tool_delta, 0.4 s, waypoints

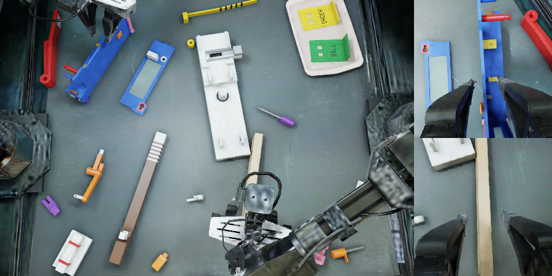R 85 802 57, 11 78 61, 99 -1 -16, 39. L -244 759 428, -25 83 -50, -89 1 45, 26. Camera 874, -1 97 24, 100 1 0

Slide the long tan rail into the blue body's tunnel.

R498502504500503500501 L500499500500500500499
